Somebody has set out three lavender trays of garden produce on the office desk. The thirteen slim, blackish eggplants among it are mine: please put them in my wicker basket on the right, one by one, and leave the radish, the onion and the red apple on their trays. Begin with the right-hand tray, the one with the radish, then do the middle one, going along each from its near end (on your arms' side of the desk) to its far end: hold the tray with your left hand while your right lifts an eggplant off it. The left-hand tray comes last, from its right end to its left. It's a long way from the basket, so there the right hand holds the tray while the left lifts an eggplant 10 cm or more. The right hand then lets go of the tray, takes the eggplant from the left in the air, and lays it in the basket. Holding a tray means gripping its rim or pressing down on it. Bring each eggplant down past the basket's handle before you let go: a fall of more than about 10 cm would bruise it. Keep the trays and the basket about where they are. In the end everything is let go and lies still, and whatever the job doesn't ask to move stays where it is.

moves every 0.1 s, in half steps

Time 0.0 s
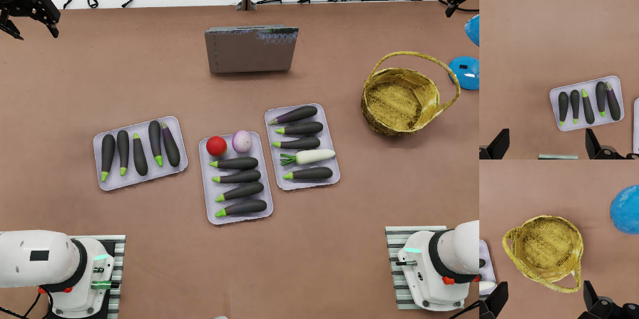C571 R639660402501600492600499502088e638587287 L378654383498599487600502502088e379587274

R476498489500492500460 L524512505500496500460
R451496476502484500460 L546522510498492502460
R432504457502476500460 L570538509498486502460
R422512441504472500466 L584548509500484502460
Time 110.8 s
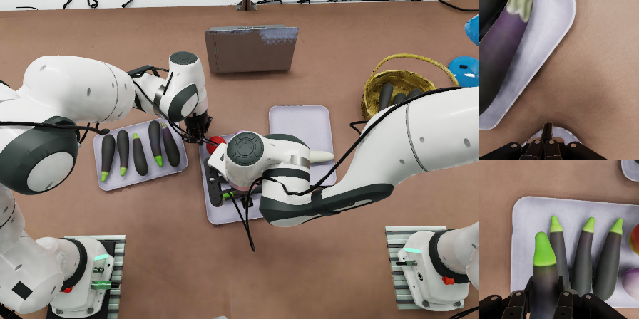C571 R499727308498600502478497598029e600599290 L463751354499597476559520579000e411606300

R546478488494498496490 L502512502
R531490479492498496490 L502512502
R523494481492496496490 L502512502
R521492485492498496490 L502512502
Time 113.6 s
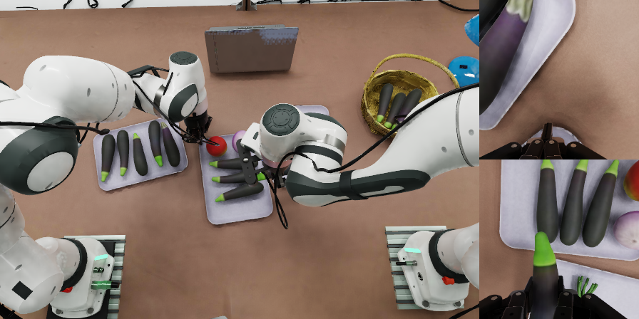C571 R523724320506600500474501597029e612591284 L463751354499597476559520579000e411606300

R573490537504496496490 L500512500
R577488539504496496490 L500512500
R579488539504496496490 L500512500
R586490545504496494490 L500512500
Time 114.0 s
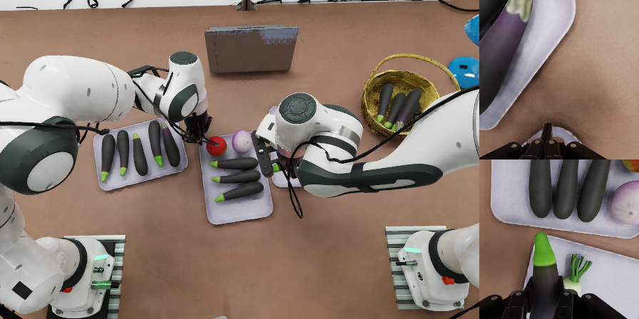C571 R534724326508600501473501596029e616589282 L463751354499597476559520579000e411606300

R571490537504496496490 L500512500
R573490537504496496490 L500512500
R575488539504496496490 L500512500
R584488543504496494490 L500512500
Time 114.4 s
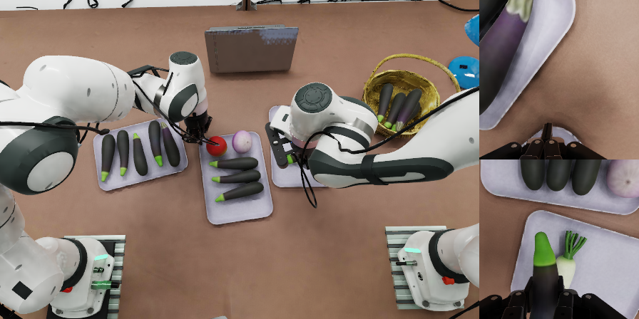C571 R544724333511599502471501596029e619588280 L463751354499597476559520579000e411606300

R569488535504496496490 L500512500
R573488537504496496490 L500512500
R575488539506494496490 L500512500
R584490545506494494490 L500512500
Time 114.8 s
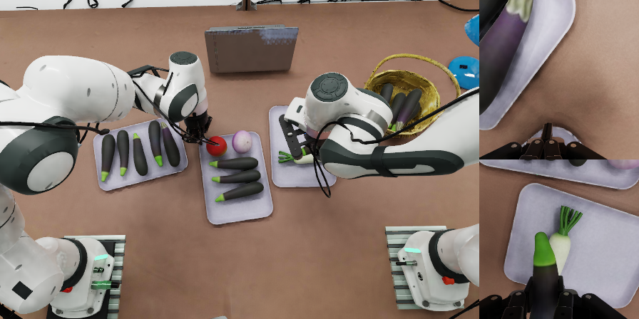C571 R554723338513599502470502595029e622587278 L463751354499597476559520579000e411606300

R569490537506496496490 L500512500
R573490541506494494490 L500512500
R576490545508494494490 L500512500
R586490553508492492490 L500512500
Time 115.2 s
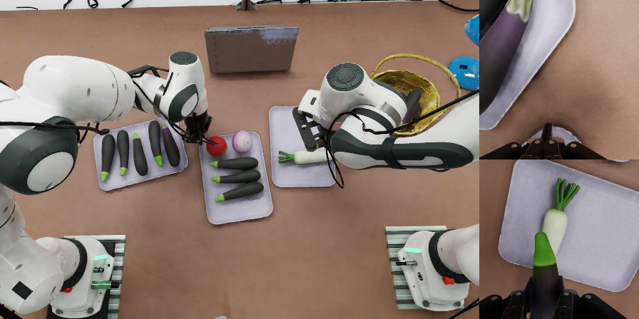C571 R564723344514599502470503595029e624586277 L463751354499597476559520579000e411606300

R572490545508492494490 L500512500
R574490547508492492490 L500512500
R576490549510492492490 L500512500
R586490555510490492490 L500512500
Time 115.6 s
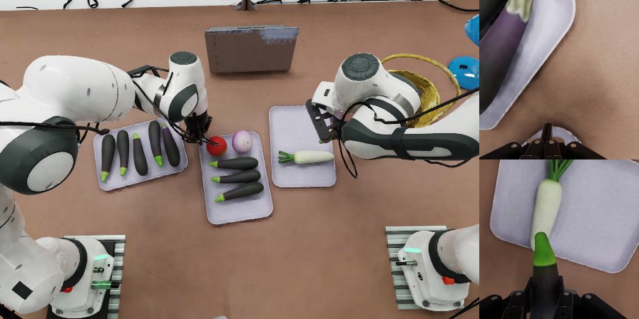C571 R574722350517599503468503595029e626586276 L463751354499597476559520579000e411606300

R572490547510492492490 L500512500
R574490547510492492490 L500512500
R576490549510490492490 L500512500
R584492555510490492490 L500512500
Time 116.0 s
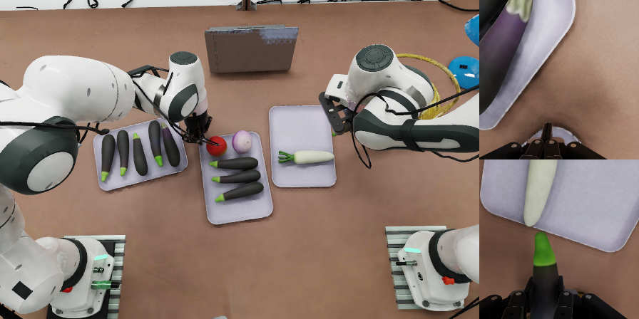C571 R584722356520598504467503594029e628585276 L463751354499597476559520579000e411606300

R570492547508490494490 L500512500
R572492547508490494490 L500512500
R574492549508486492490 L500512500
R584492553508484492490 L500512500
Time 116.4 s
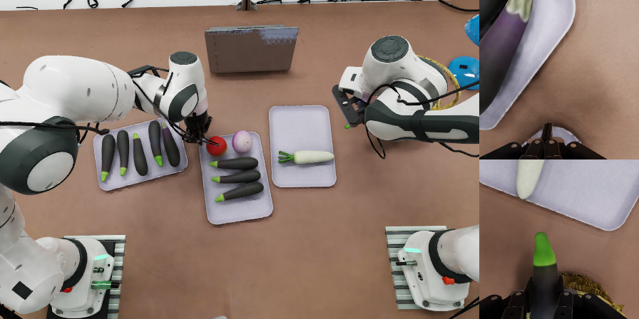C571 R595721363521598505464503593029e629585277 L463751354499597476559520579000e411606300

R568494543506486494490 L500512500
R572496543504482494490 L500512500
R576498545502474492490 L500512500
R584500551500470492490 L500512500
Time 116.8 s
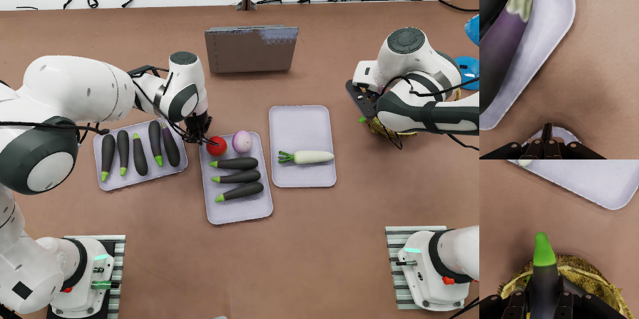C571 R605721368523597506457505590029e631585278 L463751354499597476559520579000e411606300

R582504549494460492490 L500512500
R578508547490454492490 L500512500
R564510542488448492490 L500512500
R554512544486446491490 L500512500
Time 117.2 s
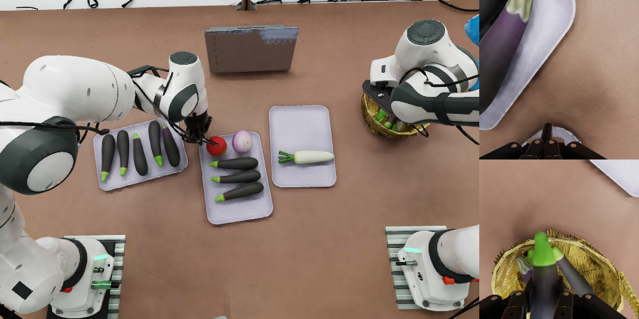C571 R616721372524597504442511581029e633585279 L463751354499597476559520579000e411606300

R544518550484446491490 L500512500
R540522558484446491490 L500512500
R532550559488456492490 L500512500
R526576557492466492490 L500512500
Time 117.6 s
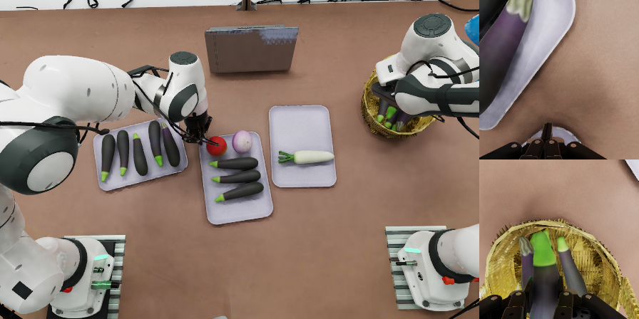C571 R622723376525597503423518561029e633587284 L463751354499597476559520579000e411606300

R516572547496478494490 L500512500
R509586538498486496490 L500512500
R507592534500490496490 L500512500
R507572530502494496490 L500512500
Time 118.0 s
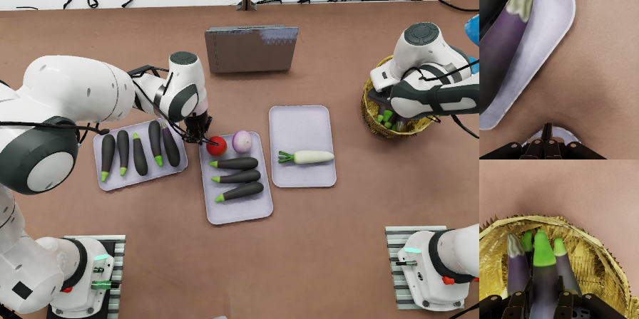C571 R623733378525597501419520556029e632590293 L463751354499597476559520579000e411606300

R507568526504496496490 L500512500
R509566522506498496490 L500512500
R509550520506498496490 L500512500
R509540516506498496490 L500512500
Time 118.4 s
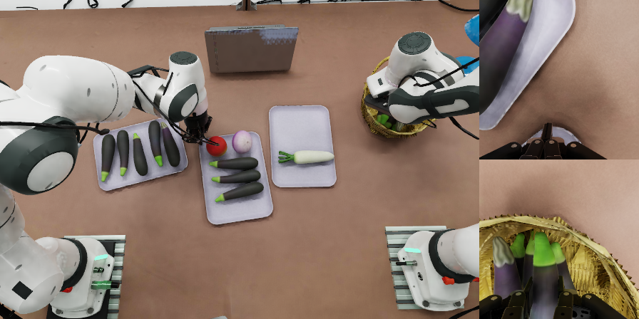C571 R624741379526597501419521555029e632593299 L463751354499597476559520579000e411606300

R505524516504498498514 L500512500
R505514516506498498514 L500512500
R505508514506498498514 L500512500
R508504512506498496511 L500512500
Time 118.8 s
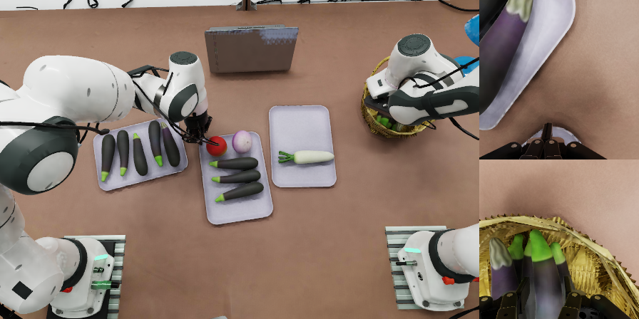C571 R625742379525597502419520556044e632593300 L463751354499597476559520579000e411606300

R510478504 L500512500
R512452496504498496500 L500512500
R508414494 L500512500
R503384486500498496500 L500512500
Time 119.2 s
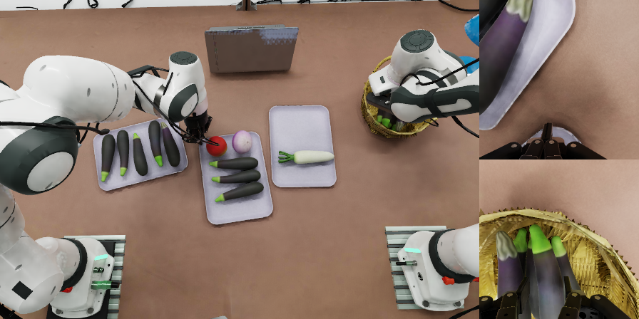C571 R625737380526596502420520556044e632591297 L463751354499597476559520579000e411606300

R473390473500502500500 L500512500
R447408462500504500500 L500512500
R436434458502506502500 L500512500
R426464449500508502500 L500512500
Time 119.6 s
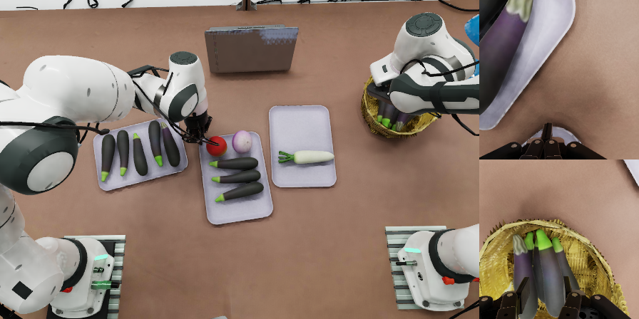C571 R618723377525597502421519558044e632587286 L463751354499597476559520579000e411606300

R420482447502512502500 L500512500
R416490445502514502500 L500512500
R436494456502512500500 L500512500
R436494456502514500500 L500512500
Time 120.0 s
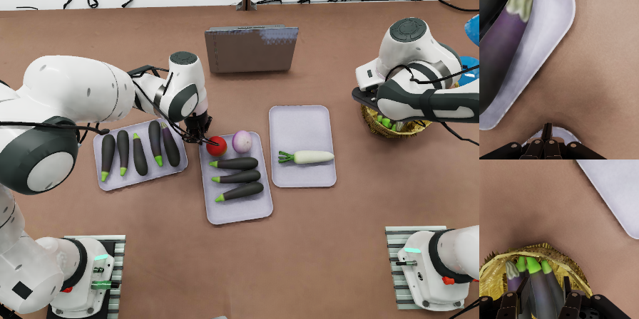C571 R606722370523597501424518562044e630586282 L463751354499597476559520579000e411606300

R434496455504514502500 L500512500
R424496451504516502500 L500512500
R440496458504512502500 L500512500
R438498456502514500500 L500512500
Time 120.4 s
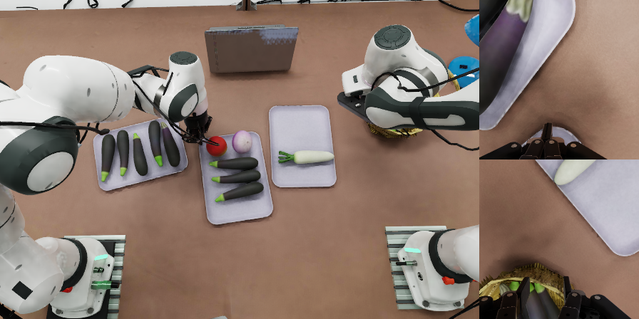C571 R596722365521598500427516567044e629586281 L463751354499597476559520579000e411606300

R436500454502514502500 L500512500
R426502449504516502500 L500512500
R440502458504512500500 L500512500
R436504458504514500500 L500512500
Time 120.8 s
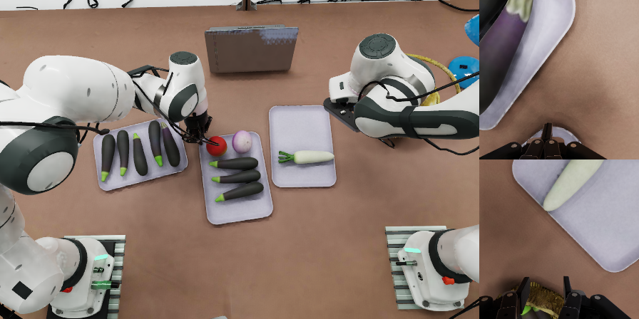C571 R585722359520598500431514571044e627586280 L463751354499597476559520579000e411606300

R432506455502514502500 L500512500
R422510451502516502500 L500512500
R437510462502512502500 L500512500
R433512461502514502500 L500512500
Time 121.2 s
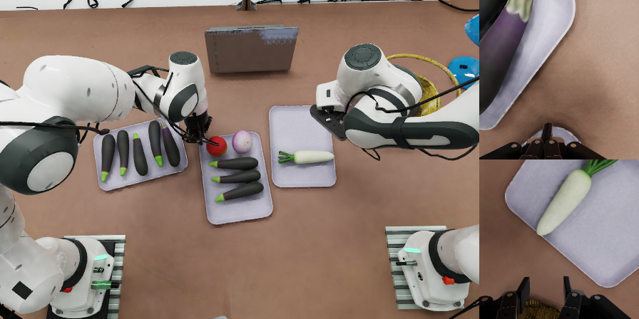C571 R576723353518598500435512575044e626586279 L463751354499597476559520579000e411606300

R427516459500514502500 L500512500
R416518457500516502500 L500512500
R427518465500514502500 L500512500
R421518467500514504500 L500512500
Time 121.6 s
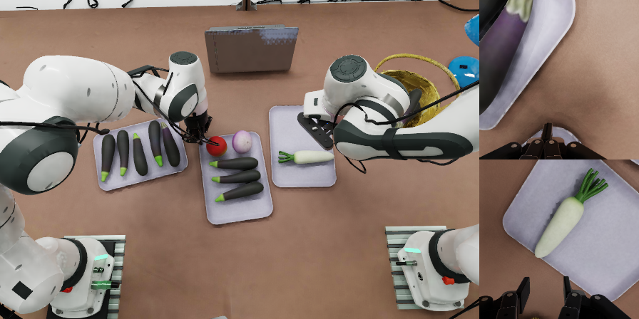C571 R567724346517599500440510579044e624587279 L463751354499597476559520579000e411606300

R415520469500514504500 L500512500
R405520464500516504500 L500512500
R417520473500514504500 L500512500
R413520469500514504500 L500512500
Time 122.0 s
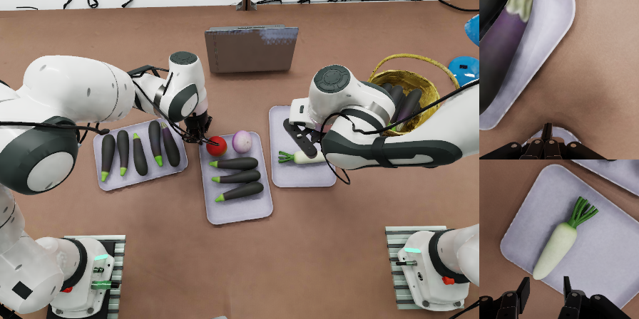C571 R557725341515599500445509583044e621588281 L463751354499597476559520579000e411606300

R411522469500514504500 L500512500
R401522462500516506500 L500512500
R417520471500514504500 L500512500
R413520469500514504500 L500512500
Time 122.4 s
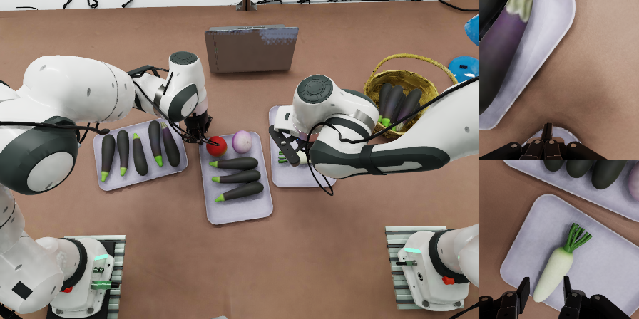C571 R546726335513599499450507586044e618589283 L463751354499597476559520579000e411606300

R411522469500514506500 L500512500
R401522462502516506500 L500512500
R417522471502512504500 L500512500
R413522469502512504500 L500512500
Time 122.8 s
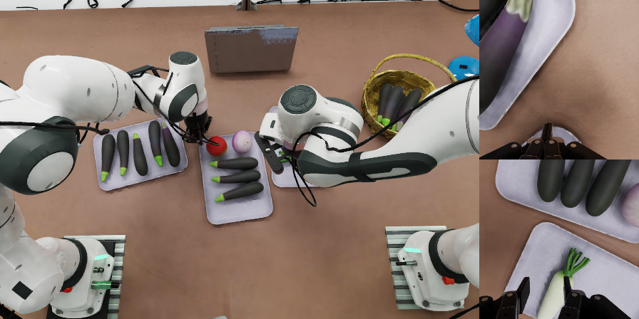C571 R536727329511599498455506589044e614591286 L463751354499597476559520579000e411606300

R411524471502514504500 L500512500
R401524468504514504500 L500512500
R417524475504512504500 L500512500
R415526475504510504500 L500512500
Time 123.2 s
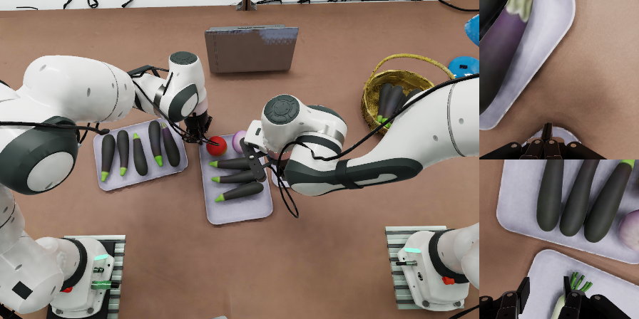C571 R525728323509600497461506592044e610593288 L463751354499597476559520579000e411606300

R413526475506512504500 L500512500
R403526472506514504500 L500512500
R417524479506510502500 L500512500
R413526477506510502500 L500512500
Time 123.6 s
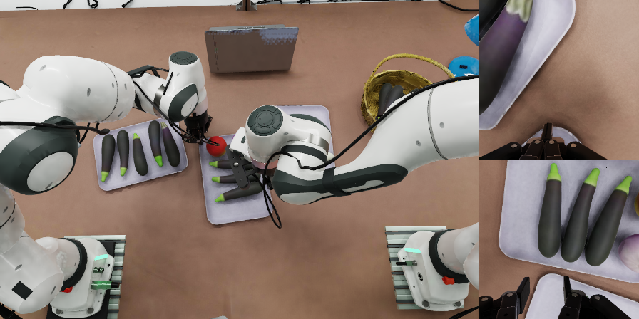C571 R515729317506600497467505594044e605596290 L463751354499597476559520579000e411606300

R411528475506512502500 L500512500
R407528472506514502500 L500512500
R421526477506510502500 L500512500
R427524483506508500500 L500512500
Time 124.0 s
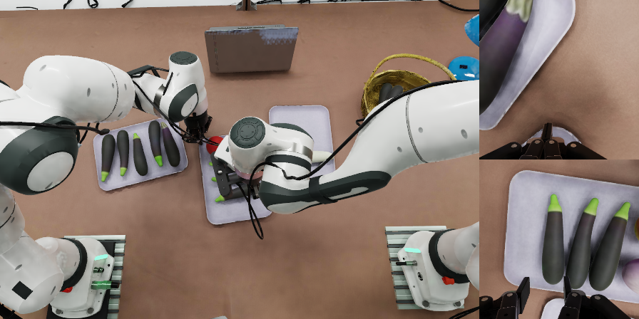C571 R504731312504600497472504596044e600600292 L463751354499597476559520579000e411606300

R434520491506508500500 L500512500
R440518498508508500500 L500512500
R448516500508508498500 L500512500
R456516502508506498500 L500512500
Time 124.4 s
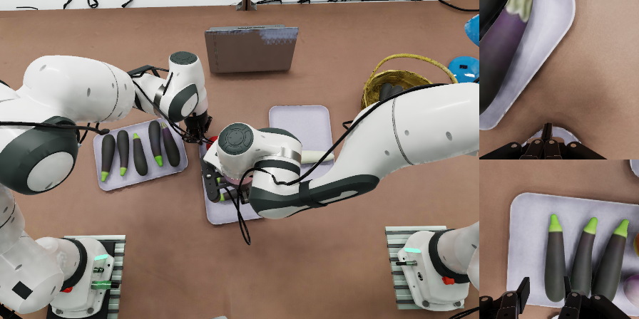C571 R497731309502600497476503597044e596602292 L463751354499597476559520579000e411606300

R462518505506506496500 L500512500
R466518507506504496500 L500512500
R468518507508504496500 L500512500
R470518507508504498500 L500512500
